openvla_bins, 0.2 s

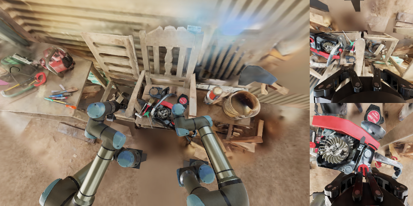R 166 163 1024, 8 40 91, 98 15 -15, 8. L -244 12 882, 15 -8 99, -98 -13 14, 56. Camera 1206, -8 -39 -92

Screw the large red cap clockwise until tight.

128 128 128 130 139 155 22 128 128 128 128 128 128 162
